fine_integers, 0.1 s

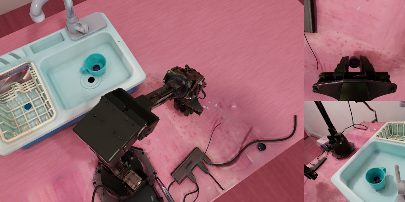R 66 -226 55, 0 2 -100, 95 32 1, 21. Camera -123 2 723, 35 -23 -91, -55 -84 0
6632,-22634,5541,-18304,-25426,-266,2071

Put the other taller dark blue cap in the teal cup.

8151,-22123,8504,-18619,-25325,-207,692
